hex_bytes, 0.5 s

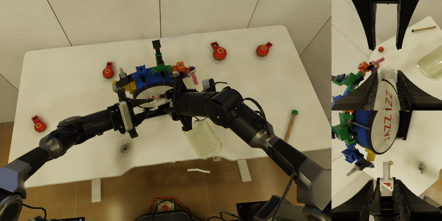R 1 607 313, -54 73 41, 22 60 -77, 33. L -49 638 318, 88 21 43, 24 59 -77, 26. Camera 868, 0 90 43, 100 1 0

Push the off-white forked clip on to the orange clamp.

7FC75657F81F63A5A79D487B808636888813AF8FFF
